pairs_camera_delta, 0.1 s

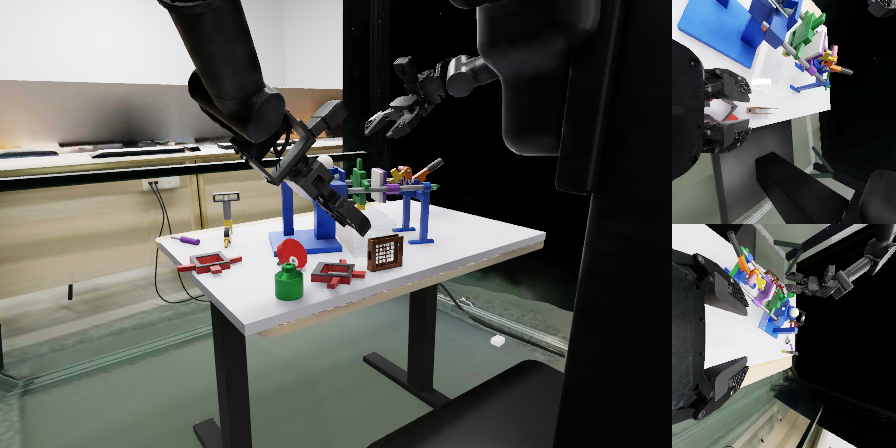R 107 -237 1184, -68 64 -36, -61 -22 76, 76. L 37 3 809, 62 60 51, 47 24 -85, 33. Camera 313, 0 -96 -26

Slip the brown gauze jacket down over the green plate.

R: position x=+0 y=+0 z=+0 rotation rx=+0.0 ry=-0.1 rz=-0.1 grip=+1 | L: position x=+5 y=+6 z=+5 grip=+1
